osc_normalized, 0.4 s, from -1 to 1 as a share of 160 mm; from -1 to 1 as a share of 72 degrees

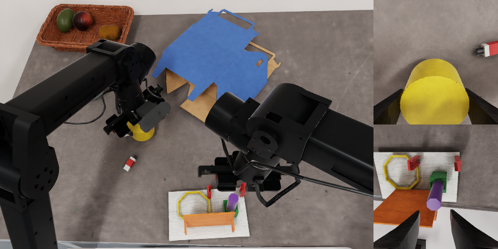R 171 -69 168, -5 13 -99, 3 -99 -13, 31. L 376 158 66, 1 1 -100, -69 72 0, 64. Camera -1 1 710, 50 5 -87, 0 -100 -5

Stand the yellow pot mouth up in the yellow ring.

[0.134, -0.034, 0.111, 0.354, 0.019, -0.012, 0.30, -0.136, -0.164, 0.157, -0.246, -0.105, 0.123, -0.18]
